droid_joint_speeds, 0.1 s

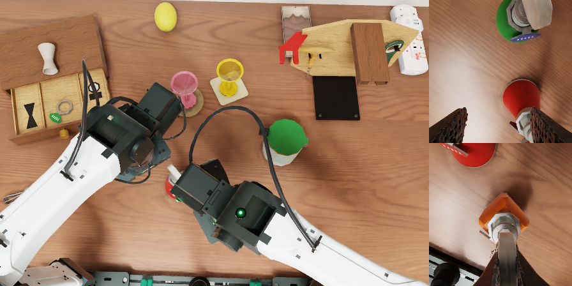R joints 58 78 63 -64 5 26, 155 -39 150, 18 11 -98, 52 -85 0, 11. L joints -34 87 73 -71 -10 -67, 252 122 158, 18 11 -98, 56 -83 1, 52. Camera 47 -26 869, 32 1 -95, 3 -100 0

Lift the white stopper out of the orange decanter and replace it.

[0.00, 0.00, -0.05, 0.05, 0.00, 0.00, 1.00, 0.00, 0.00, 0.00, 0.00, 0.00, 0.00, 0.46]
